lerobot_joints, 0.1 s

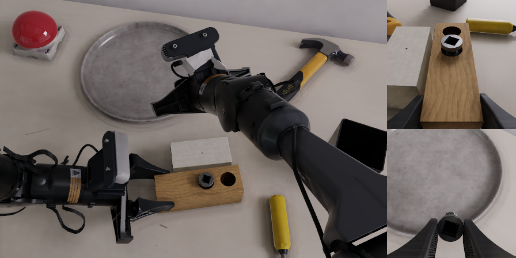R joints 27 128 -93 8 16 -9, 487 30 93, 56 42 -72, 59 -80 -1, 24. L joints -19 122 -39 60 -55 -15, 312 41 43, 30 -83 -48, -94 -34 1, 48. Camera 92 -52 632, 50 9 -86, 19 -98 0
{"right_j1.pos": 27.0, "right_j2.pos": 128.5, "right_j3.pos": -93.2, "right_j4.pos": 8.0, "right_j5.pos": 16.1, "right_j6.pos": -8.9, "right_grip.pos": 24, "left_j1.pos": -18.8, "left_j2.pos": 121.9, "left_j3.pos": -39.1, "left_j4.pos": 60.0, "left_j5.pos": -55.1, "left_j6.pos": -15.2, "left_grip.pos": 49}

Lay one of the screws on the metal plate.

{"right_j1.pos": 30.5, "right_j2.pos": 141.3, "right_j3.pos": -101.1, "right_j4.pos": 9.5, "right_j5.pos": -2.7, "right_j6.pos": -8.6, "right_grip.pos": 19, "left_j1.pos": -18.8, "left_j2.pos": 121.9, "left_j3.pos": -39.1, "left_j4.pos": 60.0, "left_j5.pos": -55.1, "left_j6.pos": -15.2, "left_grip.pos": 5}
